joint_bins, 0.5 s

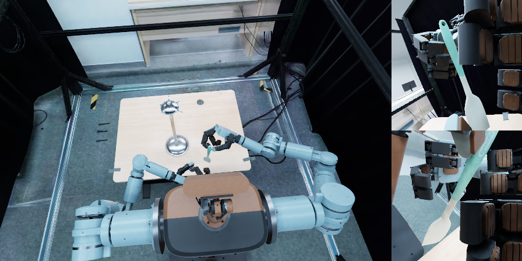R joints 152 -62 -1 85 -117 -28 55, 329 -27 306, -67 57 -47, -69 -72 11, 13, tips -69 -80 101, -72 -107 109, -45 -106 100, -14 -82 62, 5 -92 53. L joints -101 -86 -73 105 -80 -101 -7, 281 21 219, 87 -48 8, -49 -87 0, 50, tips -74 75 107, -80 135 114, -57 147 113, -12 83 62, 8 92 53. Camera -108 49 1238, 50 -3 -87, -8 -100 -2

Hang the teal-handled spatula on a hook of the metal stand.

128 128 128 128 128 128 128 18 128 128 128 128 128 128 128 128 128 128 128 128 128 128 128 126 124 131 124 132 130 132 85 128 128 128 128 128 128 128 128 128 128 128 128 128 128 128
